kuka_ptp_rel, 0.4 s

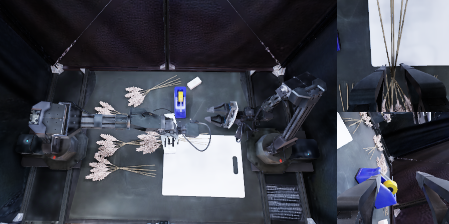R joints -65 18 71 -65 -93 -72, 134 -184 122, -1 100 4, 29 -4 96, 54. L joints 4 22 -9 -2 61 1, 22 -33 126, -1 -26 -97, -100 -4 2, 20. Camera -168 -18 971, 34 1 -94, 2 -100 0

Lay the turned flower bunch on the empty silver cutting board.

R: PTP_REL {A1 -1.12, A2 0.02, A3 0.39, A4 -0.63, A5 0.44, A6 41.28}
R: GRIP(55.1)
L: PTP_REL {A1 -9.69, A2 15.38, A3 -21.32, A4 1.23, A5 5.03, A6 -9.45}
L: GRIP(0.0)
